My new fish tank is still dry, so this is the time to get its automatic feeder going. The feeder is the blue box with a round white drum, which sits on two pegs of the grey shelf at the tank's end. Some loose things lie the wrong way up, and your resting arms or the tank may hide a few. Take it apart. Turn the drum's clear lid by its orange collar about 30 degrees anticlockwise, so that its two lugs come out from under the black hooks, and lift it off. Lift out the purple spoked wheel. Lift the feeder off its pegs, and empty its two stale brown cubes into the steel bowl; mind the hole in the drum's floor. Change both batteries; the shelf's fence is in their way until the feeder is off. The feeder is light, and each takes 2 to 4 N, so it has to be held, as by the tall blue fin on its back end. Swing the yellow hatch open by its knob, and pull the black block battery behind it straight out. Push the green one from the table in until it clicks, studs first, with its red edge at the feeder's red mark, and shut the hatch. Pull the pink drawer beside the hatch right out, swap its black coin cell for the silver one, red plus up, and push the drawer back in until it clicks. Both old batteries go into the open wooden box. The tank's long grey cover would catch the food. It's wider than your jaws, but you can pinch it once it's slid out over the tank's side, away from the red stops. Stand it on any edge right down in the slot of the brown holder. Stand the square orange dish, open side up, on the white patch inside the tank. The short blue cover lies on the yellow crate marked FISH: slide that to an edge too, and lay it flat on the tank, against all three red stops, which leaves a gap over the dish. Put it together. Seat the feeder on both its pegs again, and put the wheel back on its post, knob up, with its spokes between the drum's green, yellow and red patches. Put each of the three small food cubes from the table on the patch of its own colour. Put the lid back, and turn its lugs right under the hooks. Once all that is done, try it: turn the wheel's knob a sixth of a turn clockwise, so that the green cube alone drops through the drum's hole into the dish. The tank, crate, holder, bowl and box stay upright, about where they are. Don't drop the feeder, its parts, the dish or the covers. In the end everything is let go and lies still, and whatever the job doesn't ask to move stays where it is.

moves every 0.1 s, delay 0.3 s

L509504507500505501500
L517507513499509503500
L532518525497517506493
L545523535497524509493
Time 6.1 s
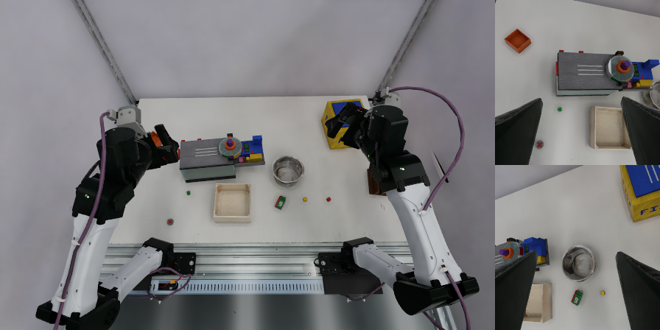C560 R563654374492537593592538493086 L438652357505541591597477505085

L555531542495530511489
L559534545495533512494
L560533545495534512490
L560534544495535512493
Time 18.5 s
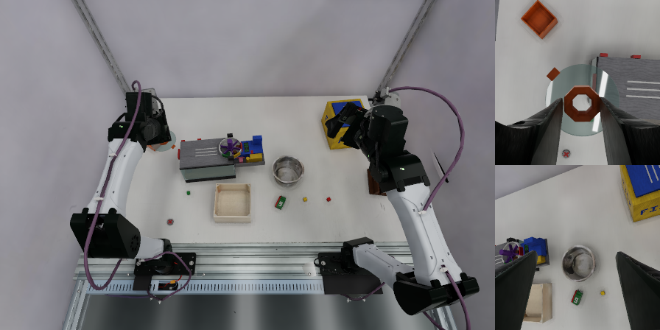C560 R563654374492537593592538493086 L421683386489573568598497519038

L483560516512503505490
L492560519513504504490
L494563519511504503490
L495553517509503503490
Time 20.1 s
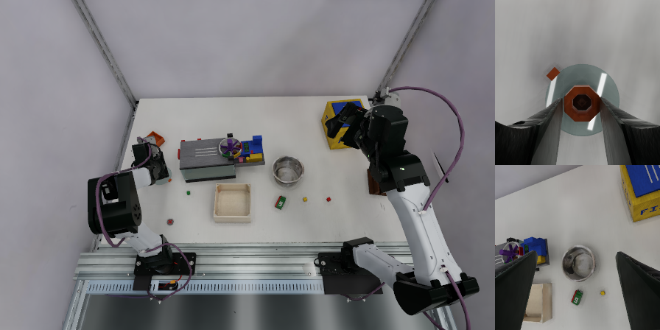C560 R563654374492537593592538493086 L406738384483574565597500526038

L497502499502503501490
L498502499502502501490
L499502499
L500502497
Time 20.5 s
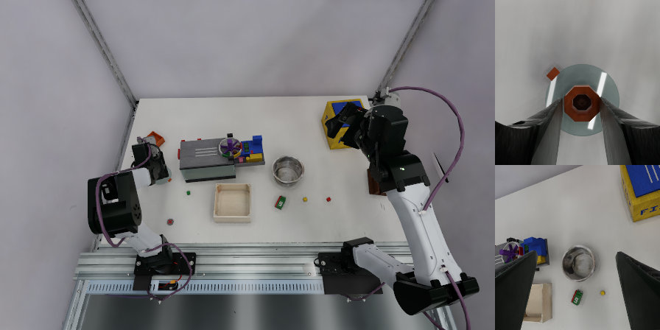C560 R563654374492537593592538493086 L406738384484574566597500525038

L500502497
L500503496
L500503496
L500502496
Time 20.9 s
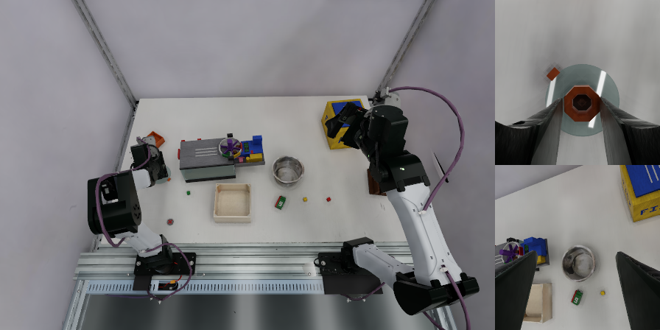C560 R563654374492537593592538493086 L406738385484572568597500523038

L500503496498500500521
L500503496498500500521
L500502496498499500520
hold
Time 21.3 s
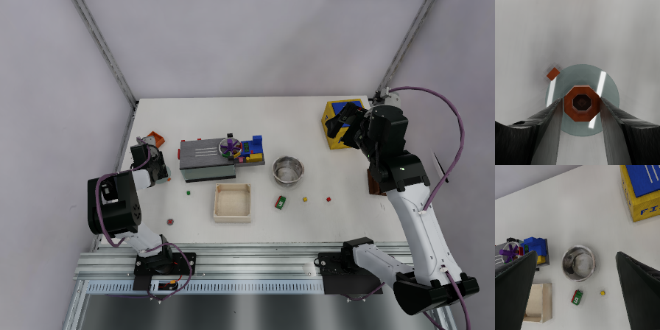C560 R563654374492537593592538493086 L406738385484572568597500523038

L500498501
L500498502
L500497502
L502490495498500500500
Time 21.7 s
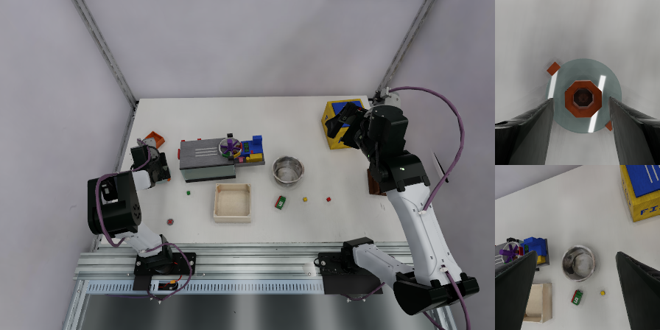C560 R563654374492537593592538493086 L406739383484573566597500523057

L503483487495500499500
L504468483494500499500
L503453484495500499500
L502433491
L502423492498501499500
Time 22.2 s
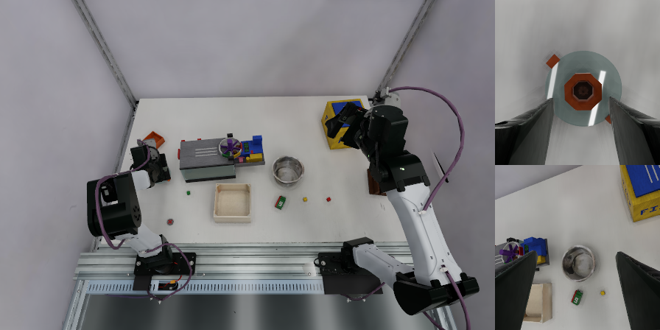C560 R563654374492537593592538493086 L406738380485576563597500523057

L505417492498502500500
L508415491497503500500
L525423494497508500500
L542431498498512500500
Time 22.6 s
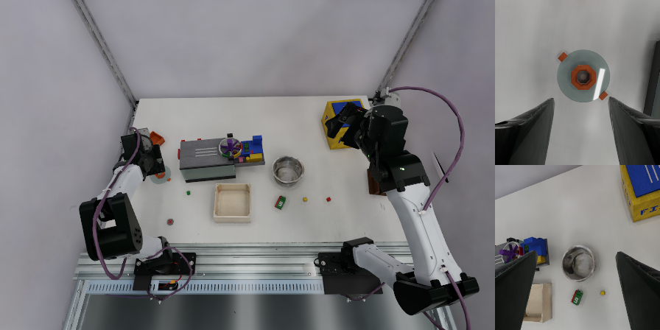C560 R563654374492537593592538493086 L406718380485576564597500523057

L563452502498517500500
L574469505498518500500
L580486507498518500500
L581496510497518500500
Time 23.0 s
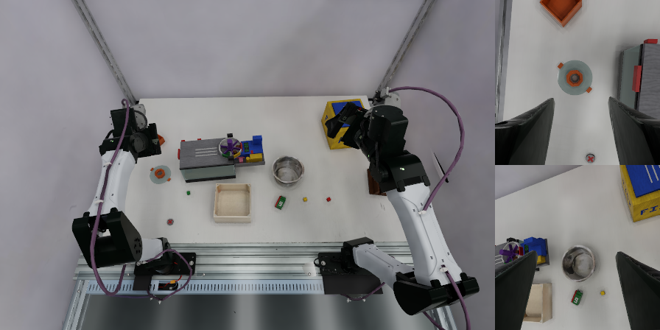C560 R563654374492537593592538493086 L417690383492574567599501511057

L580499511497517500500
L579496513499517499500
L579494514500517499500
L580493514500517498500
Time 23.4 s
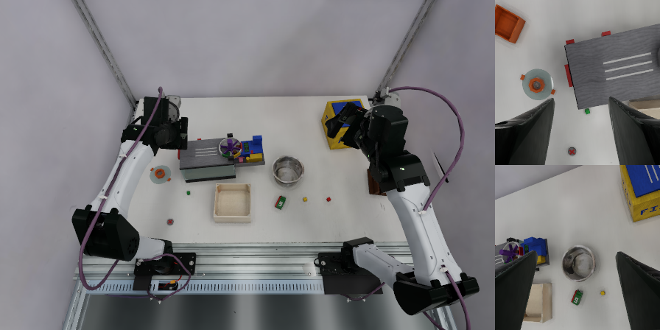C560 R563654374492537593592538493086 L441688384507576565599501488057

L571493513500515498500
L562494511500513498500
L541494508501509498488
L527492506502508498487
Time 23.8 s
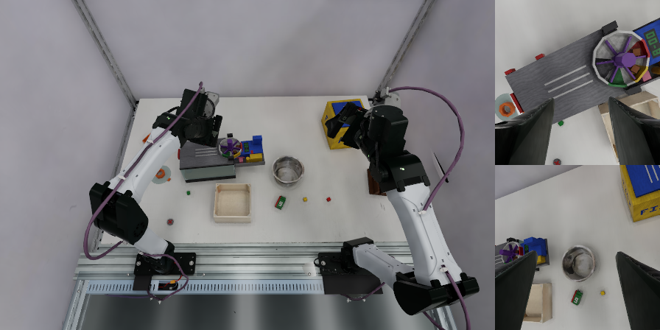C560 R563654374492537593592538493086 L469688389522577559594501465057

L515498506502505498485
L511503507502504497493
L511509507502503498500
L510513508502503498500
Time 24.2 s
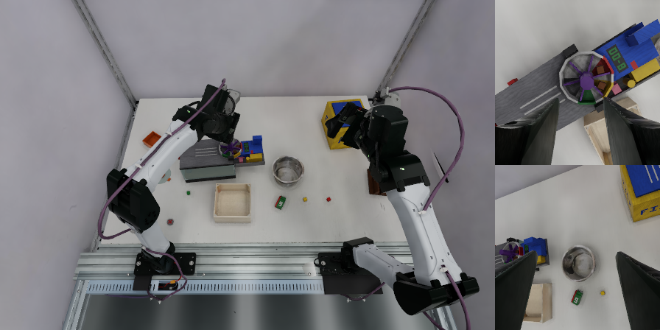C560 R563654374492537593592538493086 L478688391525578558591501458045

L509515506501503499500
L508515505501503499500
L508509505501503498500
L508505504502502498500
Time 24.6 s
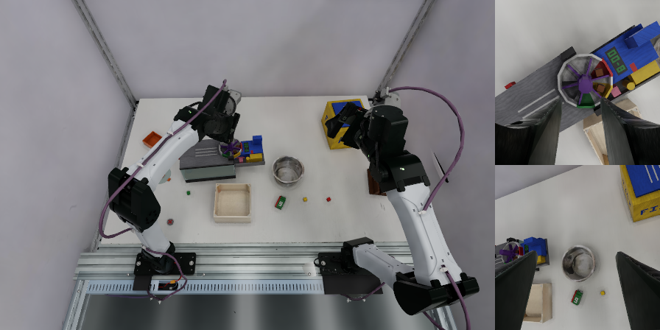C560 R563654374492537593592538493086 L479690391526578557591501458040

L508501505502502498500
L507501505502502498500
L507502504502502498500
L507502504502502498500
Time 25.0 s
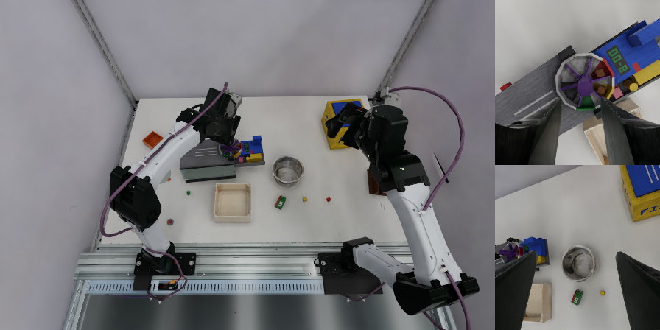C560 R563654374492537593592538493086 L479693391526578556591501457040

L506502503502502499500
L505502502
L504501501
L503501500
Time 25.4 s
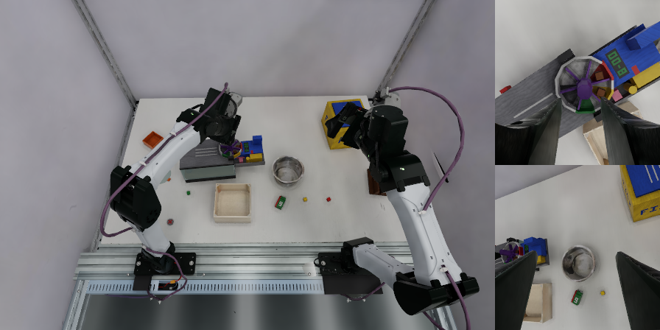C560 R563654374492537593592538493086 L480693392527577557590500457040

hold
hold
hold
hold
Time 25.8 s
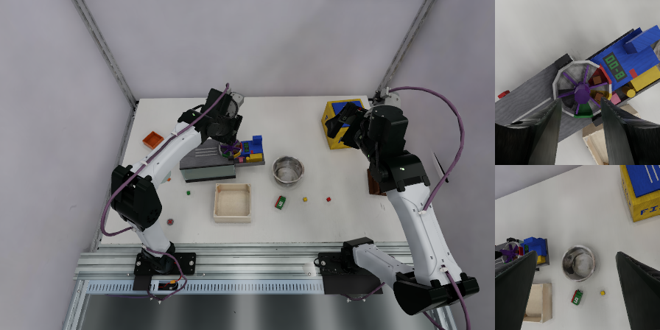C560 R563654374492537593592538493086 L481693393528577558590500456040

L501505501500500499500
L502509503
L503511505
L502509506
L502508505
L501507504
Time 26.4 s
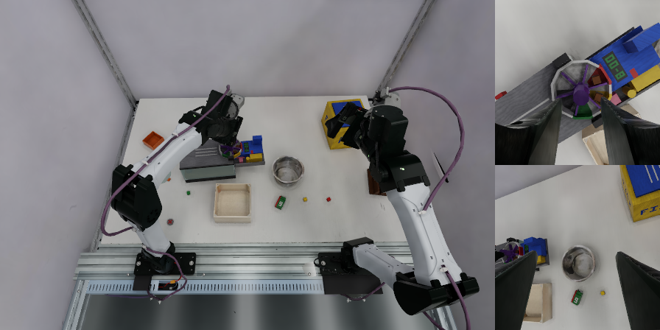C560 R563654374492537593592538493086 L481695393528577557590500456040

L500504503
L500503503
L499504502500499499500
L499503502
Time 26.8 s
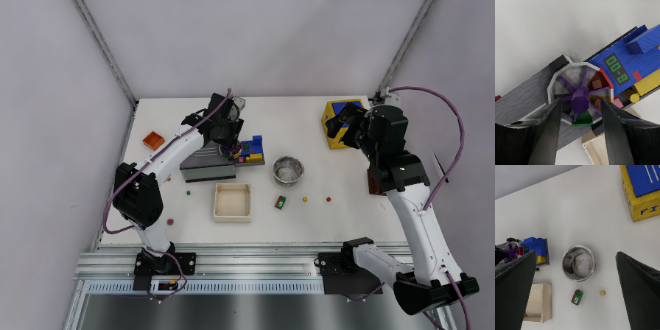C560 R563654374492537593592538493086 L482699393528577557589500455040

L499501502
L499500502
L499499502
L499499502
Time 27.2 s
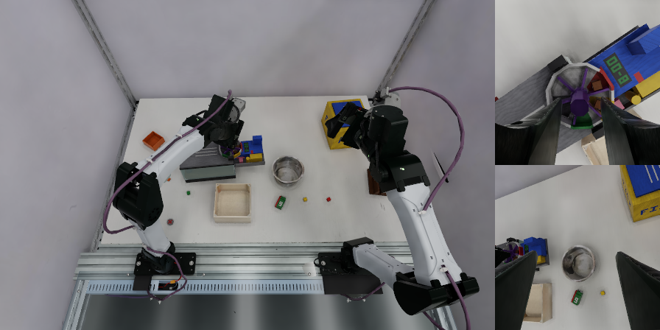C560 R563654374492537593592538493086 L482700393528577557589500455040

L499499502
L499499502
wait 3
L500499500501499500460
L500499500500499500460
L500499500500499500475
L500499500500499500483
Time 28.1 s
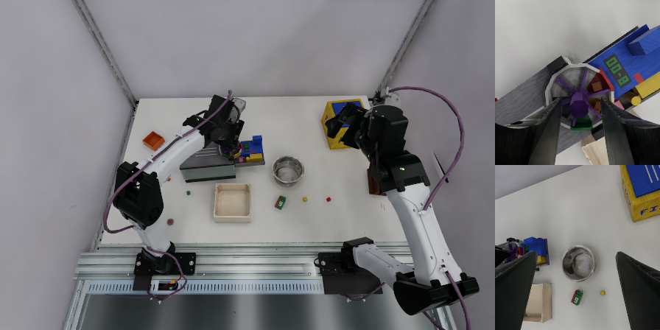C560 R563654374492537593592538493086 L482700393529577557589500455033

L500499500500499500483
L500499500500500500483
hold
hold
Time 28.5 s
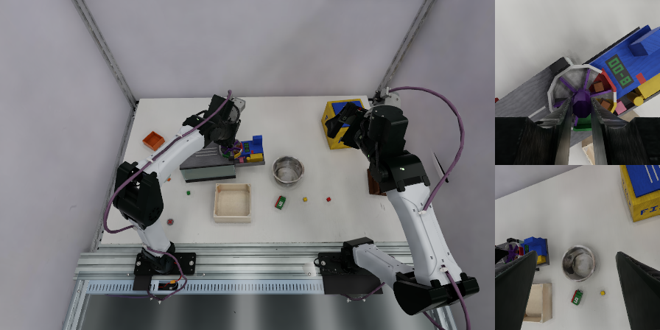C560 R563654374492537593592538493086 L482700394528577557590500456017

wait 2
L499493499502500499490
L499486499503500498490
L498480498505500497490
L498473497506500496490
L497463495508500495490
L495454492510500494490
R487505503500488497500 L485451488510496494490
R473509506500477493500 L474454484509493495490
R460518512499464489500 L452466476504486497490
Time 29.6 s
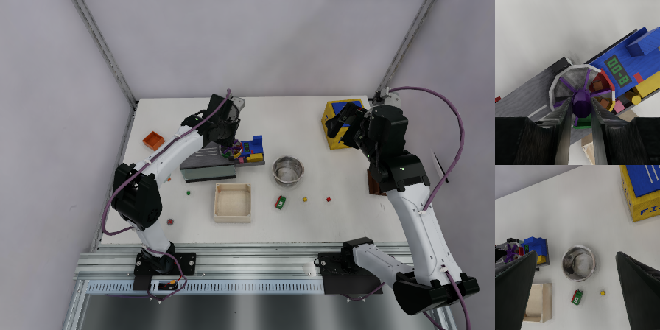C560 R563654374492537593592538493086 L481696393530574560590500456017

R453526516499457485500 L431481471499480500490
R449530518500452484500 L417491468496475502490
R449530518503450485500 L413494467495474502490
R448526517507449488500 L416499467496474502490
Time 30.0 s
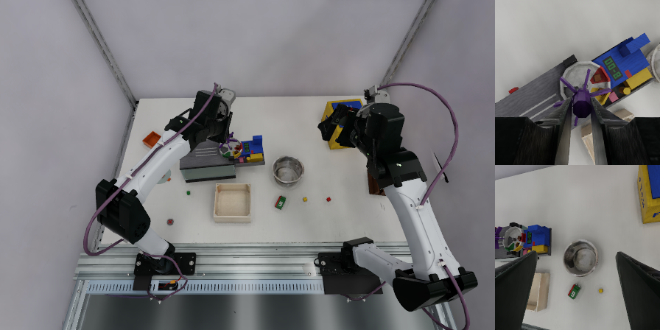C560 R556657376476540589594533511086 L476684390531568567592497461017

R448521517510448491500 L417505468496475501490
R447515517514447495494 L420516470497475501490
R446512517516447499494 L424525473498476501490
R445512517518447504486 L430537476498479502490
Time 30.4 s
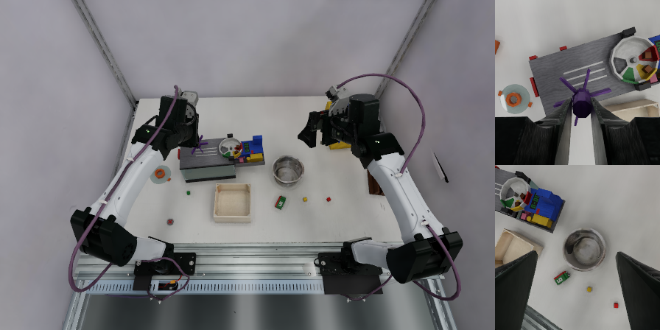C560 R541672382443551564581522555086 L447681382511569572599496489017

R443515515518447508489 L435541481500481502490
R442517514518448513481 L439544487503482502490
R443518512518450517487 L441545490504484503490
R447517511517455518479 L443546492505486503490
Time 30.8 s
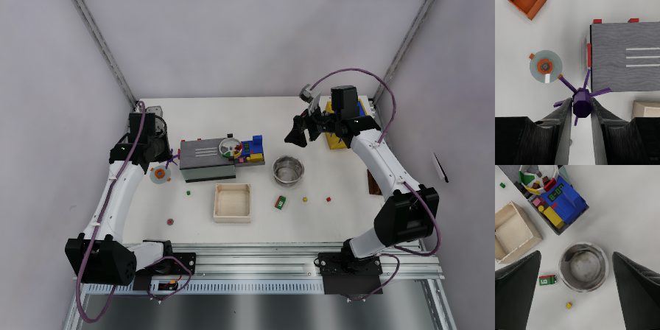C560 R529680389422548540553517583074 L426690374494573568599496513017

R451516511516460519486 L442545493505487504490
R461514506513471515487 L445543493505488505490
R471515500508481510495 L448542494504489505490
R482512492504489506500 L461536496502493504490
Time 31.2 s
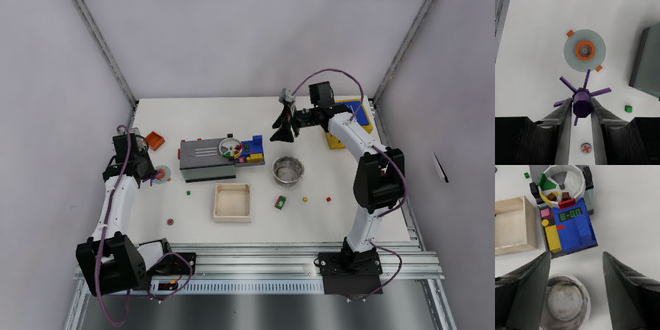C560 R511692398406533504507507600047 L404710366477575561592497538017

R487506493503493505500 L471529498502496503490
R490505492501495504500 L484521502503500503490
R492509490498496503500 L491518504503502503490
R493509489496496503500 L496517503502502503490
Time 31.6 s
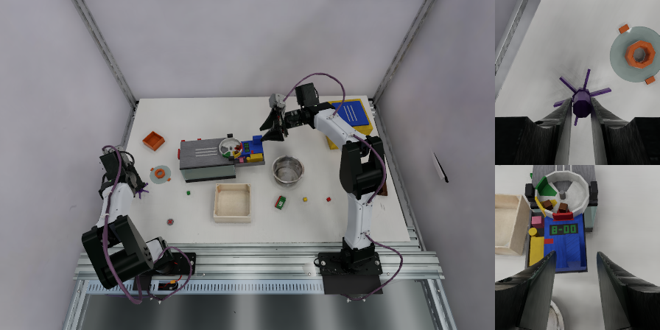C560 R505697400404528494494500600043 L390724361468576556586499551017

R494506490496496503500 L498516502501503502490
R495503491496496503500 L499513500501502502490
R496503490495496502500 L499511498500502502490
R496504490494496502500 L499507498
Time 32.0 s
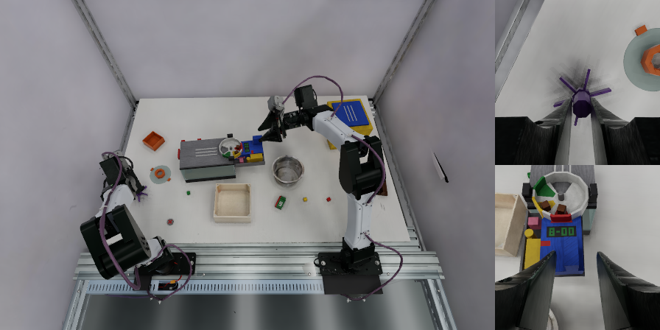C560 R504698400404528494493497600043 L389729362467576556586499551017

R496504490494497502500 L499505498
R496503491495497502500 L499503498
R497502492496498501500 L500504497
R499502494497499500500 L500504497
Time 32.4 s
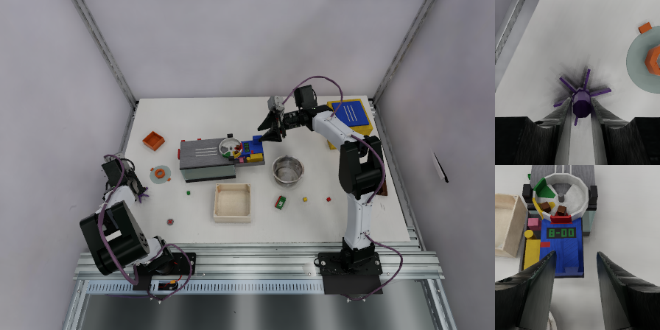C560 R504699399404526492492498600043 L389732362467575557586499551017

R501503496497500500500 L500504497
R501503498 L500503497
R501502499 L500502498
L500502497
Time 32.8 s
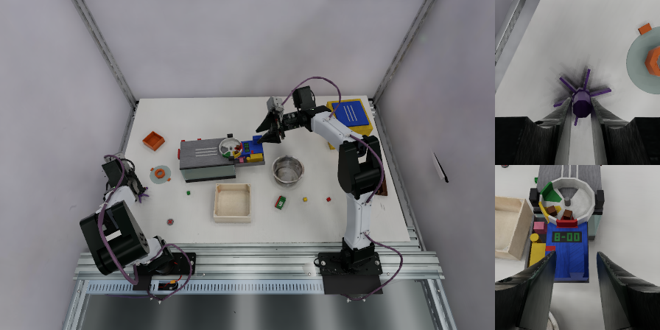C560 R503699397404525490489499599043 L389732362467575557586499551017

L501502497
R501499501 L501503497
L501502497
L501502497
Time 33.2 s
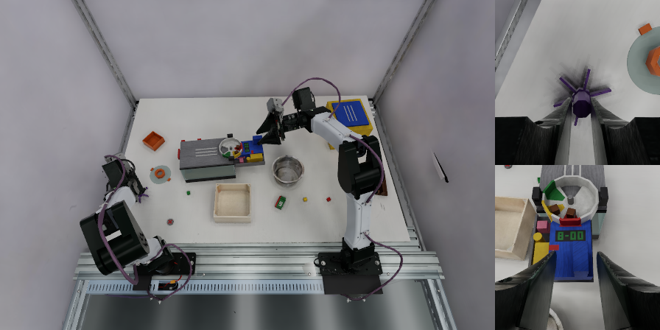C560 R503699397404525489490502599043 L388732362467574558587500550017

R500498502 L501502497
R500498502 L501502497
R500497502 L501502497
R497503503502500500500 L501502497499500499523
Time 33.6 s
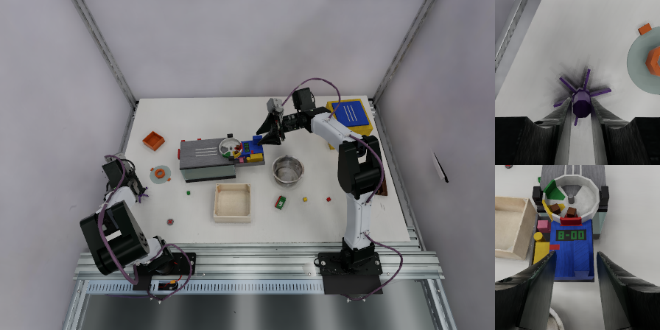C560 R503700397404525489490502599043 L388732362467574558587500550018

R494507505503500500500 L501502497499500499523
R492510505504500500500 L501502497499500499521
R493511504 L500497503
R493514503 L499494506
R493514503 L499494506
R494515503500500498500 L499494506
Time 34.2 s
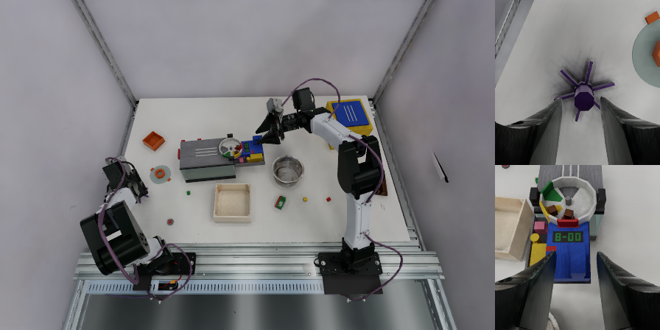C560 R502700397403524490489500599043 L389734360467576556587500550039

R494515502 L499494506
R495515502 L498494506
R495513502500500498500 L498494506
R496510502 L498495505
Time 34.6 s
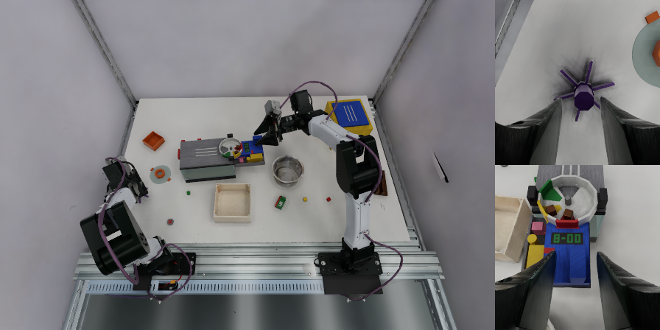C560 R501702397403524489489499599043 L389734360468576556587500550039

R497510502 L499496504
R497509502 L499498502
R497507502
R498508502
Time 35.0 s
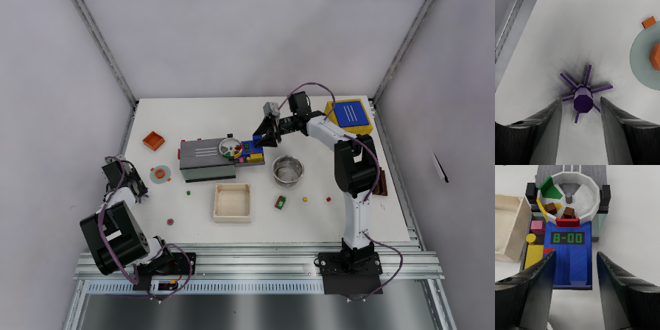C560 R500704397404524488488500599043 L389733361468576557587500550039

R498507502
R499506503
R500503502
hold
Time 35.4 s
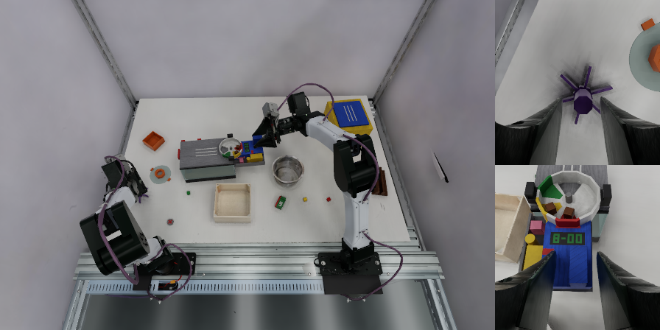C560 R499705397404525488488500599043 L389733361467575557587500550039

R500498501
R500498500
R500498500
R500498500
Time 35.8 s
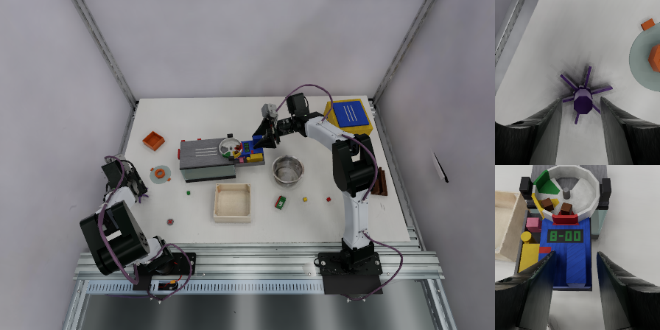C560 R499706397404526489489501599043 L389733361467575557587500550039

R500498500
R500498500
R500498500
R500498500
R500498500
R500498500500500500460 L502496496499500500500
R500498500500500500460 L504491493498500499500
R500498500500500500471 L504491492
R500498500500500500485 L504489492
R500498500500500500485 L504491492497500499500
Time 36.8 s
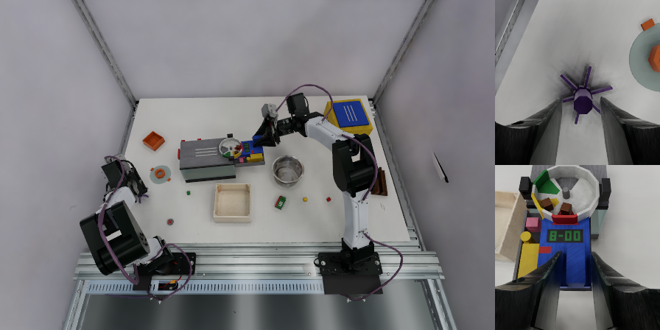C560 R499706397404526489489500599023 L389732361467575557587500550039

R500498500500500500485 L505493491496500498500
L504496492497500499500
L504496492
L504497492
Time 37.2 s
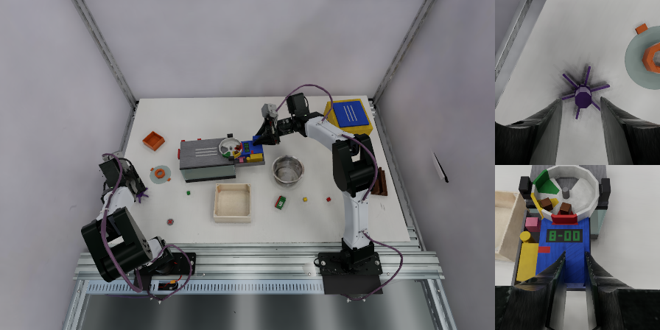C560 R499706398404526489489500599016 L389728361467575558587500550039

L504497493
L503495495498500500500
L502494495499500500500
L502497495
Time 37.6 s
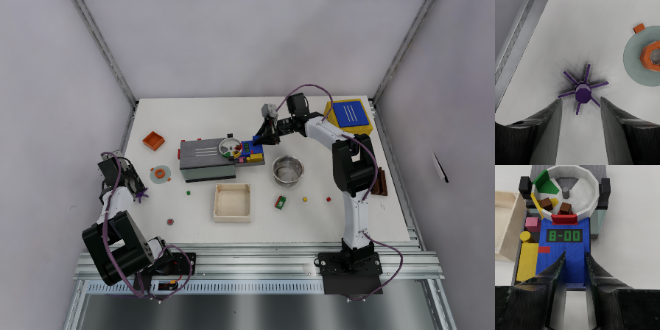C560 R499706398404526489489500599016 L389726360467575558587500550039

L502498495
L502500495
L502501495
L502501495
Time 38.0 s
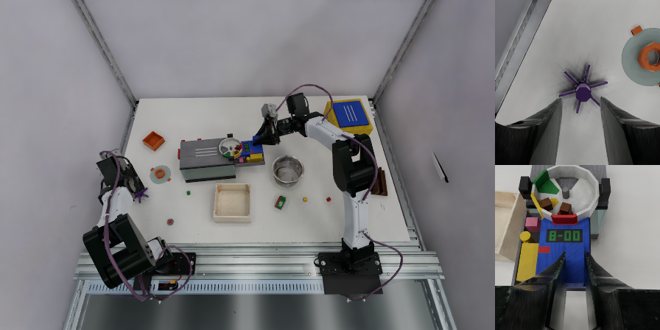C560 R499706398404526489489500599016 L389724361467574558587500550039

L502501496
L502501496
L501500497
hold
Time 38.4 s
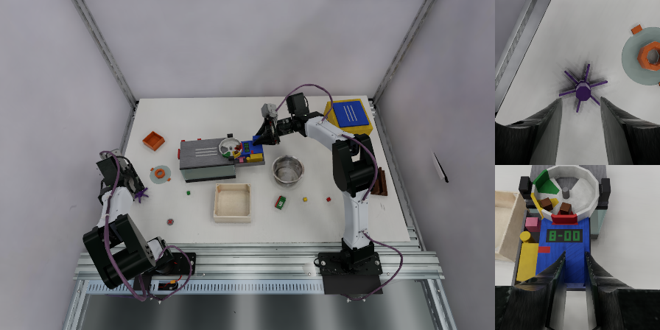C560 R499706398404526489489501599016 L389724360467574558587500550039

hold
hold
hold
R500495499501500501490
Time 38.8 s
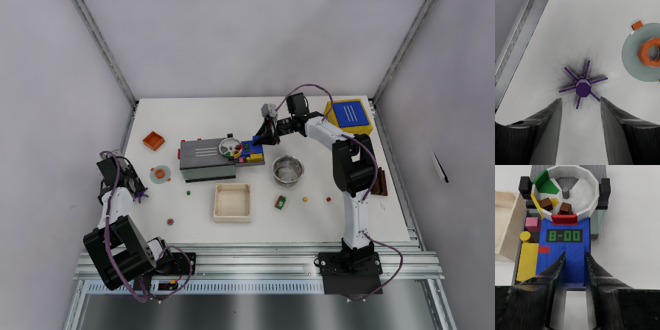C560 R499706398404526489489501599016 L390724359467575557587500550039

R500492499502499501490
R500489499503499502490
R500485499504500502490
R501482498504500502490
R501479498505500502490
R501475498505500503490
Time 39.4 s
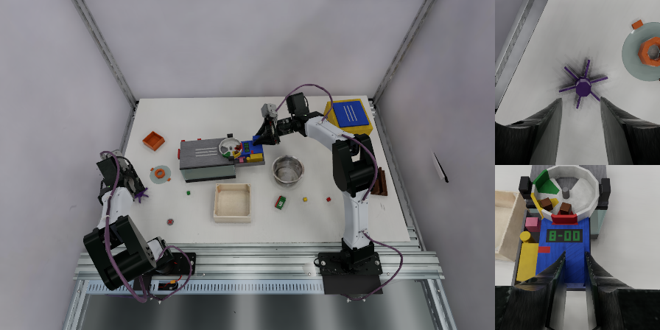C560 R499706398404526489489500599016 L390724359467575557587500550039

R501472497506500503490
R501471497506499503490
R501472497506499503490
R501477498505499503490
R500480499505499503490
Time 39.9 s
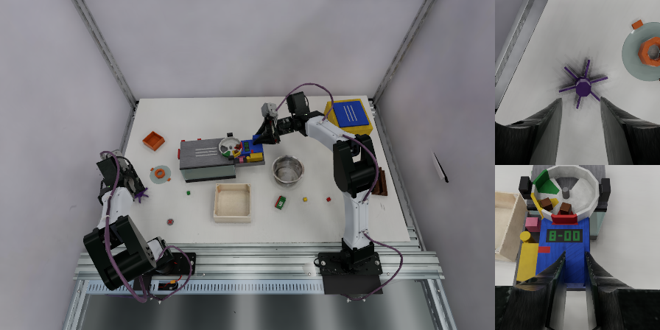C560 R499704397404526490489499599016 L390724359467575557587500550039

R500480500506499503490
R500480500506499503490
R500480500506499503490
R500481500505500503490
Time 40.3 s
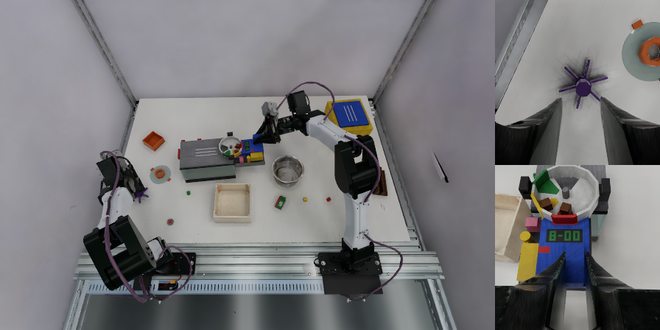C560 R500703397404526489489499599016 L390724359467575557587500550039

R500486501504500503490
R499493501503499502490
hold
R499505500
R499505500
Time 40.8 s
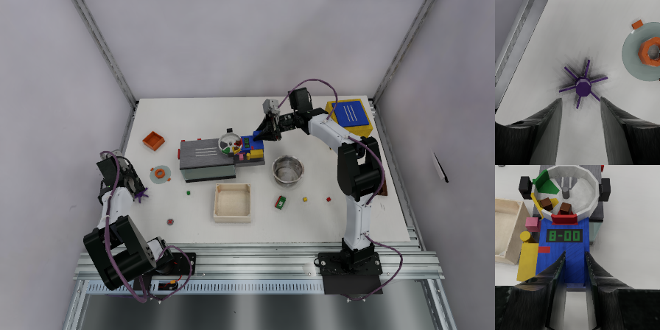C560 R500697397404525491489493599016 L390724359467575557587500550039

R499505500
R499505500
R499505500
R499505500
R499505500
R500505501
R500505501
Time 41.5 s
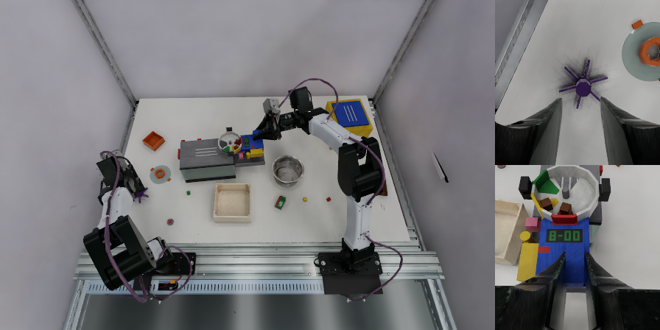C560 R499696397403524490488492599016 L390724359467575557587500550039

R500504501
hold
hold
hold
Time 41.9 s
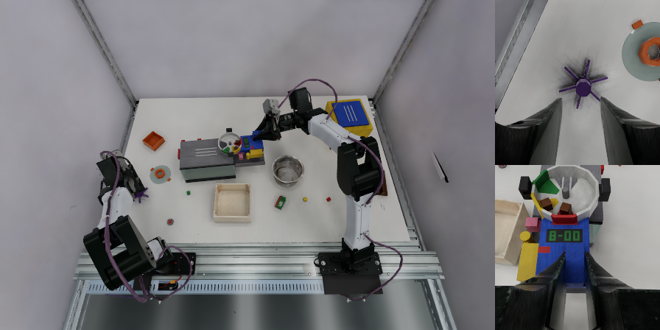C560 R499698397404524490488493599016 L390724359467575557587500550039

R502488502502503500490
R503476505503506501490
R517473499504516502490
R531472492504526502490
R555477475501535501490
R570477471500541501490
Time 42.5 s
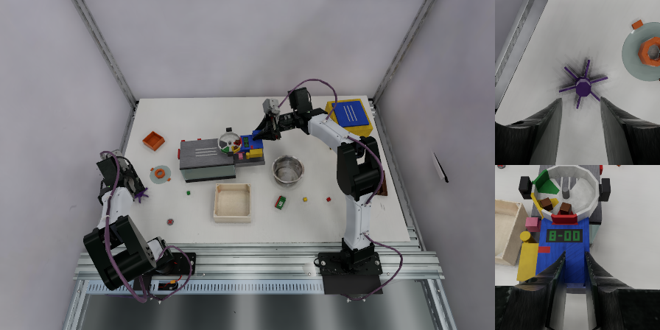C560 R499697397403523491490493599016 L390724359467575557587500550039

R578482470500544501490
R580489469499544501490
R577501473500544501490
R576512475500544501490
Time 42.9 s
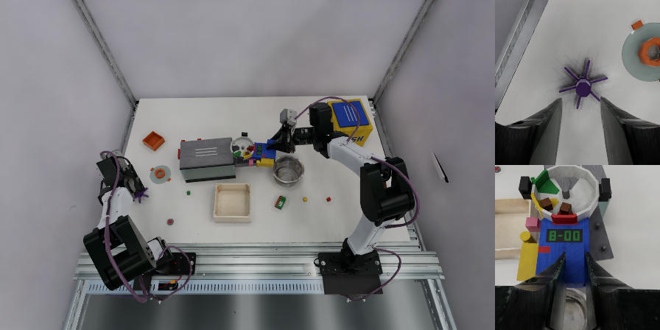C560 R515695384404524515514497599016 L390724359467575557587500550039

R564530479497541503490
R553542482495537505490
R533539488483526515490
R519529492473518524490
